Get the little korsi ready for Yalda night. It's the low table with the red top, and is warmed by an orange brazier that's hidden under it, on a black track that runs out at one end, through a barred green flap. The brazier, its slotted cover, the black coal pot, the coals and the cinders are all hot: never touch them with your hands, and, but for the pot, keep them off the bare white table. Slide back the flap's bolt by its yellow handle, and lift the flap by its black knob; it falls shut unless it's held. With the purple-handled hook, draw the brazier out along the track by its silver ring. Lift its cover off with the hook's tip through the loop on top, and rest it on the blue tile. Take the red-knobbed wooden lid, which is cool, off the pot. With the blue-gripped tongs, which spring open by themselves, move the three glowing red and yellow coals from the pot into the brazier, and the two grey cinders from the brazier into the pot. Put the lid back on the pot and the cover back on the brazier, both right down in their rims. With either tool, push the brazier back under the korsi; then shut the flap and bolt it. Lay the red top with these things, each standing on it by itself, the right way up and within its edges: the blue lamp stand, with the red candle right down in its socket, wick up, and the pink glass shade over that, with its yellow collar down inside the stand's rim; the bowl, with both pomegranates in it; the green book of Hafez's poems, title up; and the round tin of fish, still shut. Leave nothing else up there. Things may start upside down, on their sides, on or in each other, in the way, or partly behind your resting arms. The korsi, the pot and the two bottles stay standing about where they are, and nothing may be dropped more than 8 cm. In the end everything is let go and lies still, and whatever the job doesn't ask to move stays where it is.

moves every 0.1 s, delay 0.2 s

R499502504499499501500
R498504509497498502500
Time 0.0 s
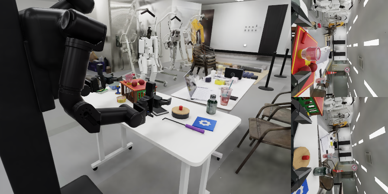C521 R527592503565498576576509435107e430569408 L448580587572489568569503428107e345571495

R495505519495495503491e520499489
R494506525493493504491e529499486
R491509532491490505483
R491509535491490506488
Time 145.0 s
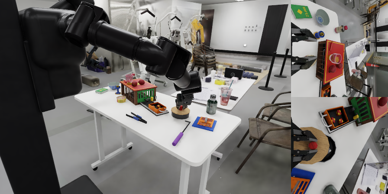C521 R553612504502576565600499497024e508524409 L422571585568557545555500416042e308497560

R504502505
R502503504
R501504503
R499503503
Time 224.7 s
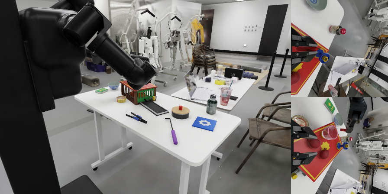C521 R479581573507554584600500492038e490548444 L462576620563552557577469444014e346520575

L501495500513511495490
L501495501514510494490
L501495501514510494490e493509495
L501496499513511495490
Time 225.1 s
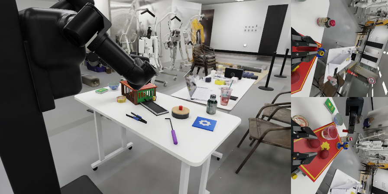C521 R479581573507554584600500492038e490548444 L463573620574536556566474429014e343521574

L501494501513510494490
L501493502514510494490
L502496500514511495490
L502496499514511495490
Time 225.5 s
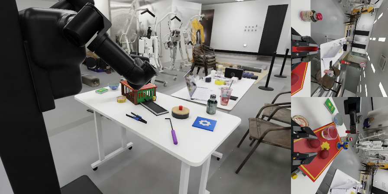C521 R479581573507554584600500492038e490548444 L465569620586516548550486414014e343525573

L501497500512509495490
L501498500510508496490
L501499499507505497490
L501499499504503498490
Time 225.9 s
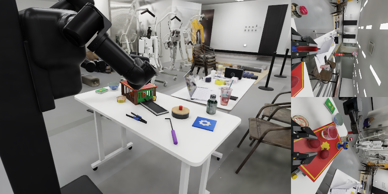C521 R479581573507554584600500492038e490548444 L465567621592502538538498408014e345528572

L502501497502503499490
L501500498
L501500498
L501500497
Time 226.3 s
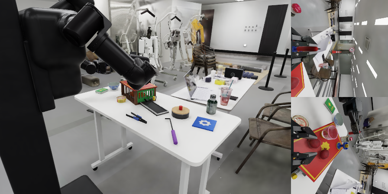C521 R479581573507554584600500492038e490548444 L465567621593500536536500407014e346529572

L500500497
L500500498
hold
hold
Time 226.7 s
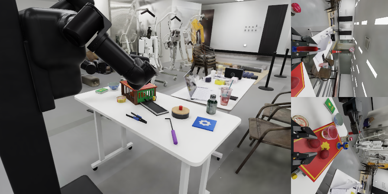C521 R479581573507554584600500492038e490548444 L466567620594500535535500406014e347529572

hold
L505500502
L511500504
L521499508
L527498512
L528498512
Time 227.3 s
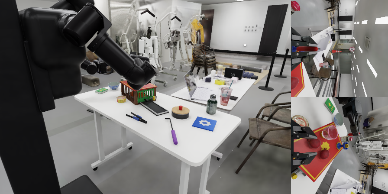C521 R479581573507554584600500492038e490548444 L469567622594500535535500406014e350531572

L523498511
L519498509
L511498506
L509500505
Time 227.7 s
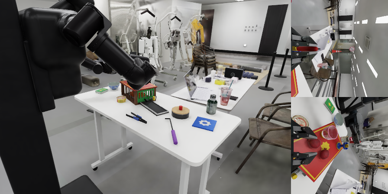C521 R479581573507554584600500492038e490548444 L479567625594500535535500406014e359533571

L508502506
L509502505
L506501504
L503503502
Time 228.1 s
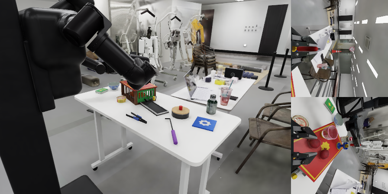C521 R479581573507554584600500492038e490548444 L482568627594500535535500406014e363534571

L501505501
L501506501
L501506501
L500505501
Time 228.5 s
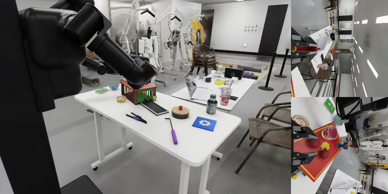C521 R479581573507554584600500492038e490548444 L483570627594500535535500406014e366535570

L500503501
hold
hold
hold
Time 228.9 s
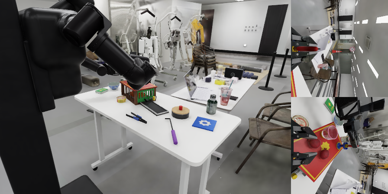C521 R479581573507554584600500492038e490548444 L483571627594500535535500406014e367536569

hold
L500501501
L500503501
L500505500499500500490
L500506500
L500507500
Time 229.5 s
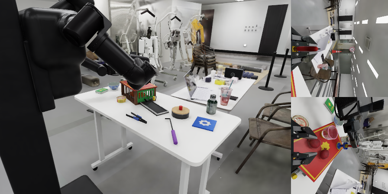C521 R479581573507554584600500492038e490548444 L483572627594500535535500406014e367537569

L500508500
L500507500
L500506500
L500504500
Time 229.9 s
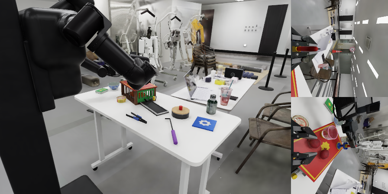C521 R479581573507554584600500492038e490548444 L483575627594500535535499406014e369538567

L500502500
hold
hold
hold
